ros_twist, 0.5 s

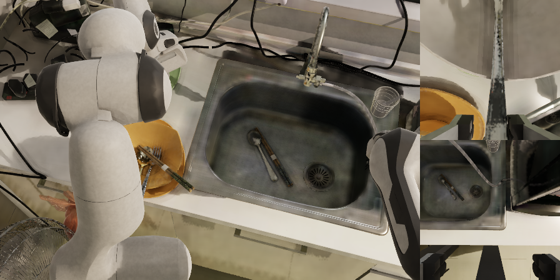R 330 -249 539, 7 1 -100, -1 -100 -2, 78. L 539 372 296, -33 -30 -90, 72 -70 -3, 29. Camera -144 44 1415, 44 11 -89, 25 -97 0

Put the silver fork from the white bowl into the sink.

right_twist: {linear: {x: 0.000, y: 0.000, z: 0.000}, angular: {x: 0.00, y: 0.00, z: 0.00}}
right_gripper: {position: 0.078}
left_twist: {linear: {x: 0.000, y: 0.001, z: -0.001}, angular: {x: 0.01, y: 0.00, z: 0.00}}
left_gripper: {position: 0.010}
